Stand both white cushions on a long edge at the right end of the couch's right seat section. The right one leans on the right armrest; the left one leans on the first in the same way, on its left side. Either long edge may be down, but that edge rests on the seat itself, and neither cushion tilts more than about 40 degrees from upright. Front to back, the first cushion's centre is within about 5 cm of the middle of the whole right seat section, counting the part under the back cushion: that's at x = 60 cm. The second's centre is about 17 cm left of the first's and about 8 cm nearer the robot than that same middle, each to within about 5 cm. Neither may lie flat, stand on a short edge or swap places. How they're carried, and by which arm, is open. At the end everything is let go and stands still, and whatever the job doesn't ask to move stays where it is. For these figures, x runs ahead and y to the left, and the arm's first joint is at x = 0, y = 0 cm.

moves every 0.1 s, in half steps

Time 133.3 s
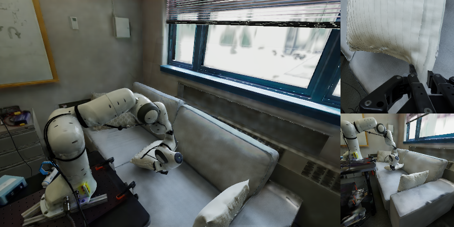C526 R482738487457579545580556479020e466581434

R498358471463494502490
R498356471464494503490
R497354469466494504490
R495354468467494507490
R497356464467492507490
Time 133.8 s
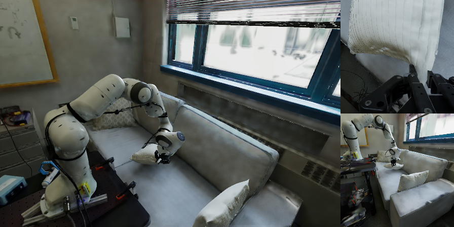C526 R486717488458587525582549470020e455563441

R495360457467490507490
R495364453465488506490
R494366450465488506490
R494372448464488505490
R497376447464486505490
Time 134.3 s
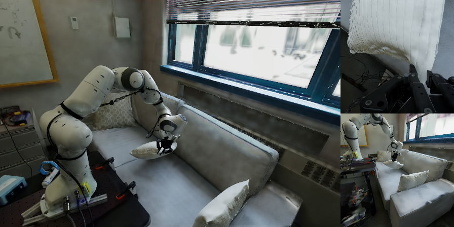C526 R488697487457590506584542465019e446550443

R501382449464486503490
R506386451464486503490
R511392451463484501490
R513396449463484501490
R518402449463484501490
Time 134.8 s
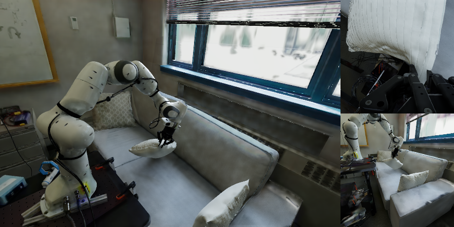C526 R490680486460590485588533465018e439544444

R520406450463484501490
R522412449462484498490
R525416447462482498490
R527422448462482498490
R529426449461482495490
